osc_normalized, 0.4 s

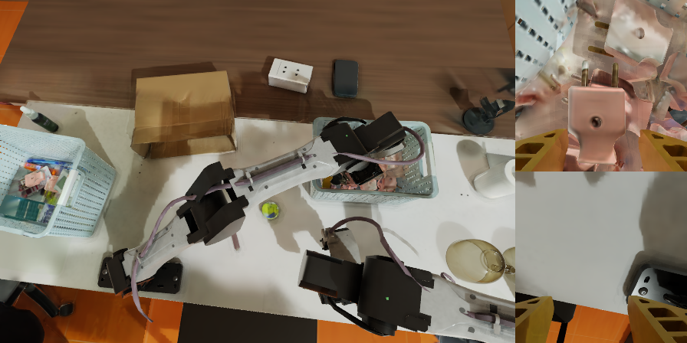R 30 -148 98, -1 -1 -100, 26 -96 1, 51. L 312 -216 60, 23 -42 -88, -87 -50 1, 46. Camera 53 0 719, 31 6 -95, 8 -100 -4

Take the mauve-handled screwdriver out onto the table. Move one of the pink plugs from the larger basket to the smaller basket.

[0.000, 0.000, 0.000, 0.000, 0.000, 0.000, -0.09, -0.063, 0.085, 0.205, 0.017, 0.012, 0.006, 0.00]
